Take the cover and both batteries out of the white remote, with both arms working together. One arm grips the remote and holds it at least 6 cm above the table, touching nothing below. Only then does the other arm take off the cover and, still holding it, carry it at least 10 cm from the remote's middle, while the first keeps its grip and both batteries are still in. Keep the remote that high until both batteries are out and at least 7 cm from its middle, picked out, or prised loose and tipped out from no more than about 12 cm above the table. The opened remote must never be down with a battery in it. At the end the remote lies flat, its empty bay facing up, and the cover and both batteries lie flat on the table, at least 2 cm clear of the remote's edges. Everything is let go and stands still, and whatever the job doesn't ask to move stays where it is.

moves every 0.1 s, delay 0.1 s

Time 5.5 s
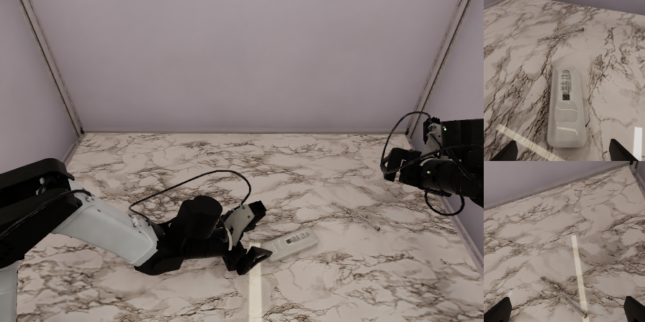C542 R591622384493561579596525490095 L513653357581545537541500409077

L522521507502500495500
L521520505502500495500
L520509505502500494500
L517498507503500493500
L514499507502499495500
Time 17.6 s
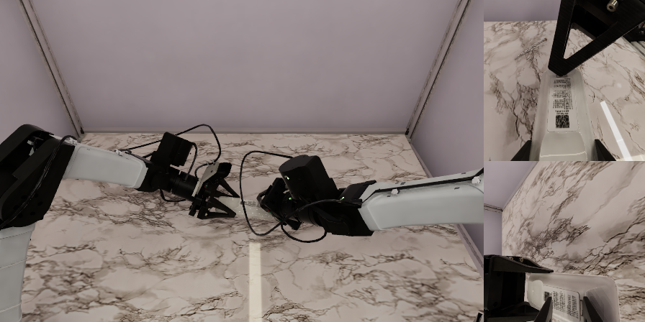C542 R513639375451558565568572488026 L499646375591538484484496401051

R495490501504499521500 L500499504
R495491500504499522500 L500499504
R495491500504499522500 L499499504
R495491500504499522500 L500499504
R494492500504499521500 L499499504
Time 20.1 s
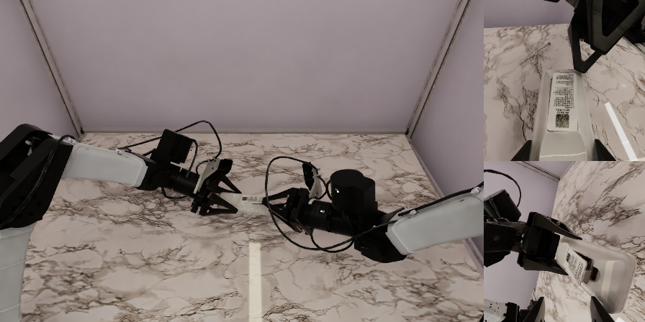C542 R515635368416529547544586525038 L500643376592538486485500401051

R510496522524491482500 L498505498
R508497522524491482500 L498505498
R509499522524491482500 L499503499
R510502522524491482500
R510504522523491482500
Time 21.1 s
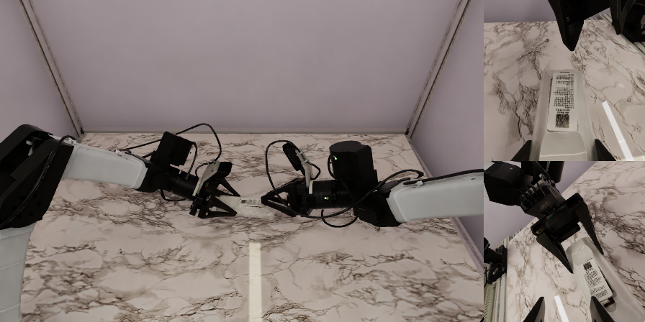C542 R513629368409534522537549579038 L499645375591538485485497401051

R512518519520491479500
R512518519520490479500
R513519519520490479500
R513519519520490478500
R514520518520490478500
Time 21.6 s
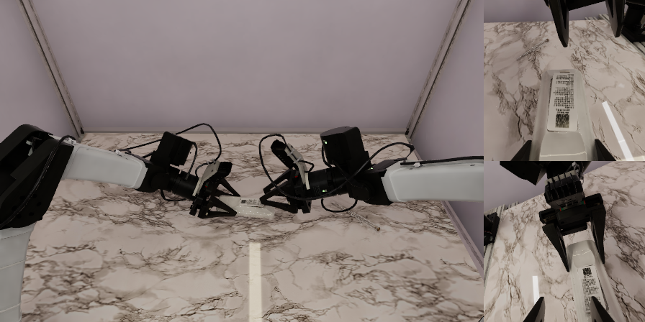C542 R512629369410543511524524594038 L499645375591538485485497401051

R515519518520489478500
R515520517515494481500
R516521515509499484500
R517521514505503487500
R516519516503505489500
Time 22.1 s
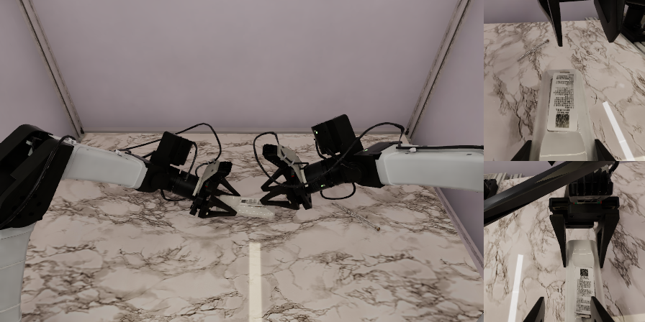C542 R512629369414551506509505599038 L499645376591538486485498401051

R514516518503506490500
R514515519503507491500
R513514519502507491500
R511511516502507493500
R507507512502506495500
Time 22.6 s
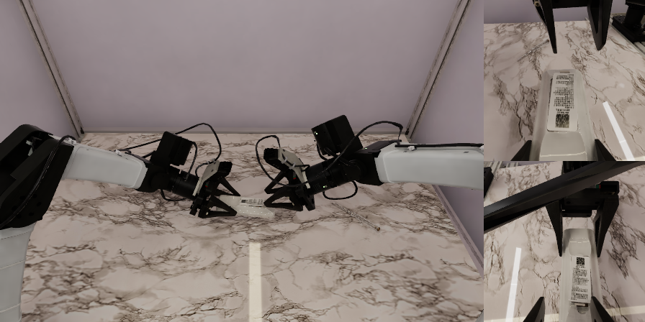C542 R515632371417555506510504599038 L499645376591538486485498401051

R503503507502504497500
R501501504501502498500
hold
hold
hold
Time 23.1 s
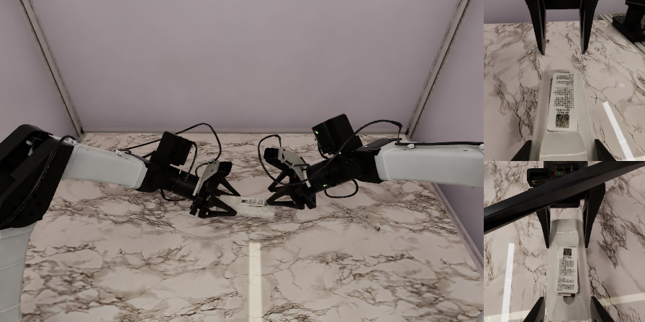C542 R516634373420559511515502599038 L499645376591538486485498401051

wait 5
R493502500499501494500
R487505500497503488500
R484508502496504482500
R484512497495504480500
R492516495494505481500
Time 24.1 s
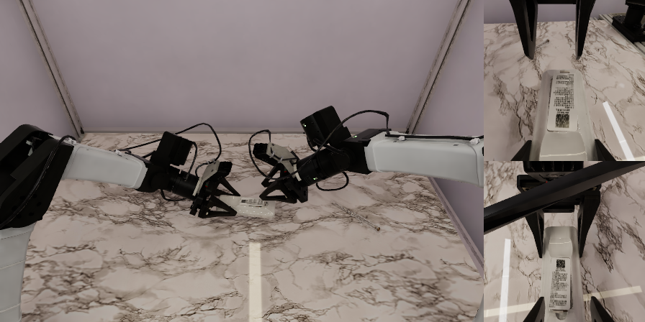C542 R511632376425565512515500599038 L499645376591538486485498401051

R500519495494506485500
R504519495495505489500
R503516496496504492500
R501514497497503495500
R499511498498502497500
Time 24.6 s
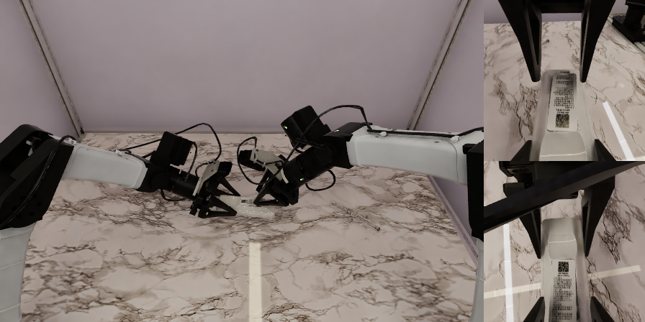C542 R510637375435575511518502598038 L499645376591538486485498401051

R499510498499502498500
R499508497499502498495
R499506497500502499495
R498505497499502499494
R498505497499501499494
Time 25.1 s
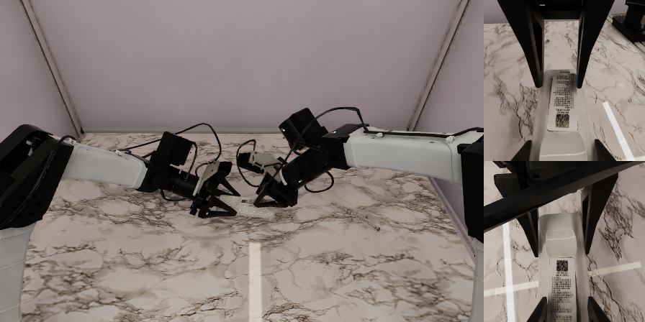C542 R510639375436576511519502598034 L499645376591538486485498401051

R499504497499501499494
R499504497500501499494
R499504497500501499494
R499503498500501500494
R501503499500501500494
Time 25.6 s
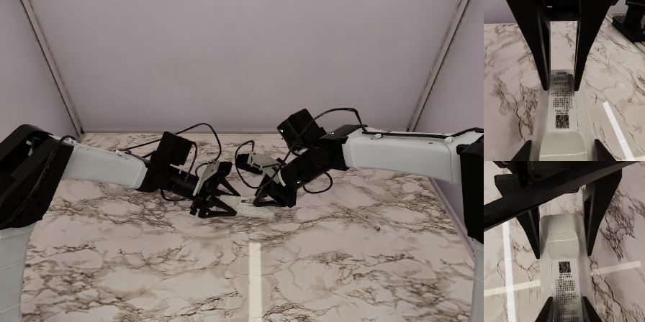C542 R509639375437577511520502598024 L499645376591538486485498401051

R501503499500500500494
R501502498500500500495
R501501498499500500495 L501498499
R501501498499500500507 L501498499
R501500498 L501497499
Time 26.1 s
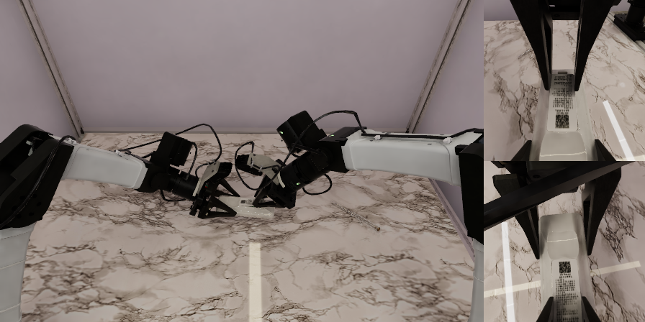C542 R509640375437576512520502598023 L499646376591539486486498401051

R502500499 L501497500
R501500498 L501497500
R501500499 L501497500
R501500498 L501497500
R501500499 L501497500
L501497499
R502496499498500493500 L501497499
R503493498497500486500 L501497500
R508488498497500486500 L501497500
R513487499499500489500
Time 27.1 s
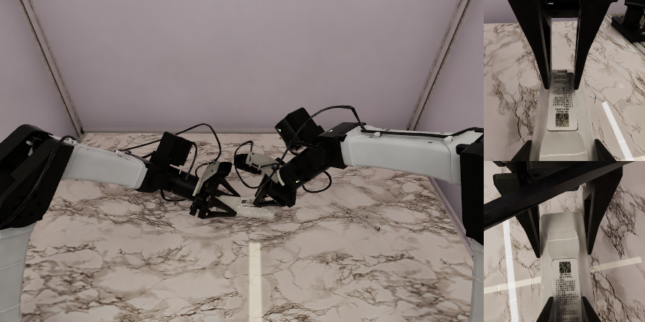C542 R509638374441580510520503598023 L499645375591538485485498401051

R524487498500500495500 L500502502
R533486497 L499503503
R544487494502499500500 L498503504
R556489495503500502500 L496503506500497502490
R549491499503501501500 L492506510500496503490
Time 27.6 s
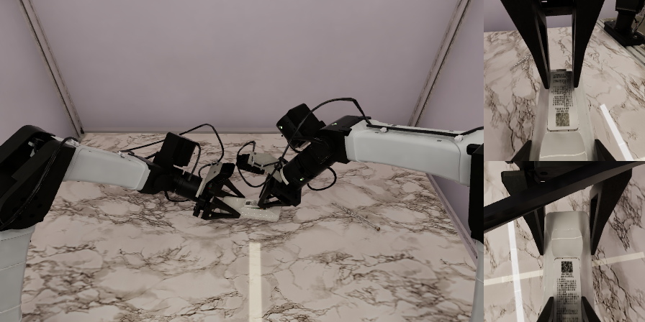C542 R512636371441580507518504598022 L502643372592535481480500402051

R552503503503509501500 L486511512498494505490
R557517505503516501500 L480516514495493507490
R562531507503523502500 L479519513494492507490
R565541511501529501500 L477518515494492507490
R560539516497527496500 L474518519494491507490
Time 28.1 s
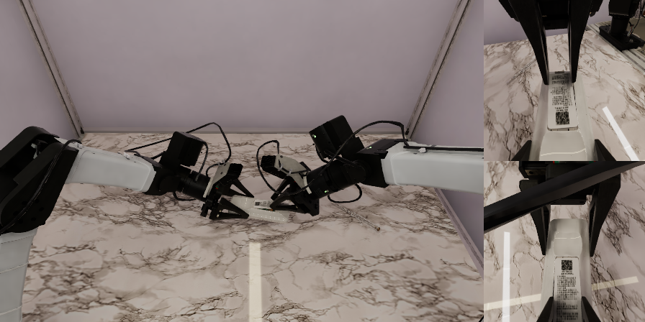C542 R518634367426565516519498598023 L507640370592533479476505403051

R562548521496531494500 L471518521493490507490
R546544521500529499500 L482511512497495504490
R532538516505527506500 L498507496
R522522522512526513500 L506507486499503501490
R514506532518525516500 L507506487499503501490
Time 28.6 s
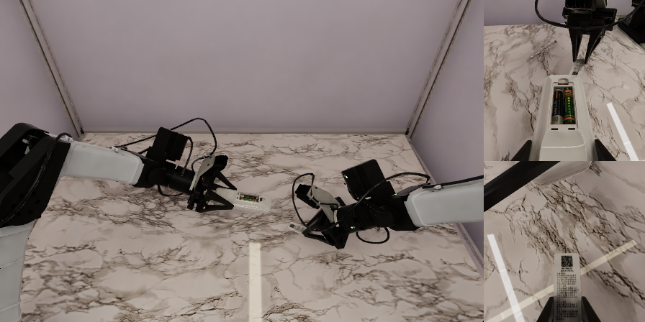C542 R540657365438572531550506586023 L498643379592538488487499401051

R511499536520524516500 L503504493
R506492535517518513500
R502490532515513510500 L499498503
R499489530514508508500 L500498503
R500494524512505506500 L500498502
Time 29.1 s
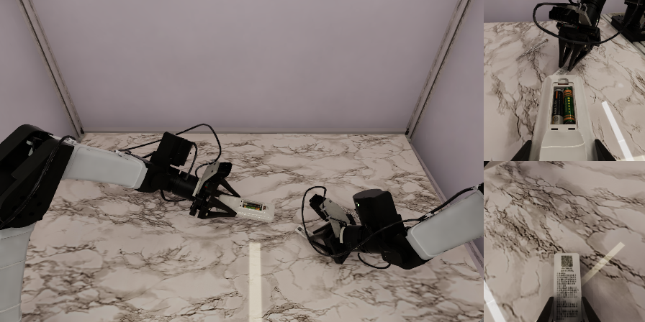C542 R544664369439562550566505575023 L499645375591538485485497401051

R502498519509504504500 L500498502
R502497517508503503500 L500498502
R500495517508503503500 L501498502
R501498515507502502500 L501498501
R501500514506502501500 L501498501
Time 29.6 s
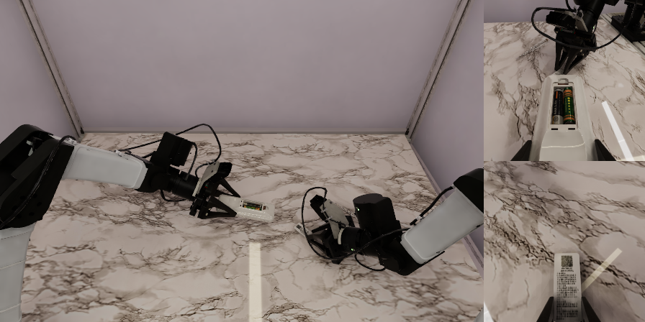C542 R543666371438558553567504574023 L499645375591538485485497401051

R502503512505502501500 L501498502
R503504510504502500500 L501498502
R504504509503502499500 L501498502
R505504507502502499500 L501498501
R506504507501502499500 L501498501
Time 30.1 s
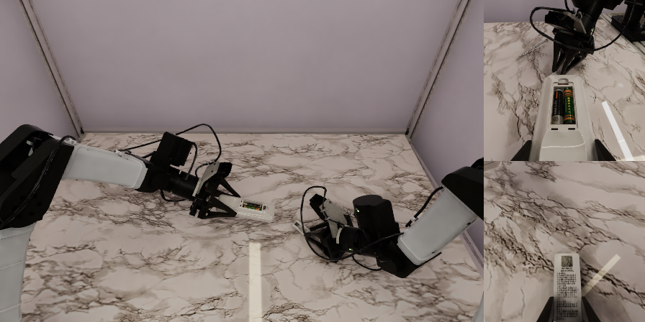C542 R543666373437554555567503574023 L499645375591538485485497401051

R505504507501502498500 L501498501
R505504507501502498500 L501498502
R505504506501502498500 L501498502
R505504505 L501498501
R504504504 L501499501
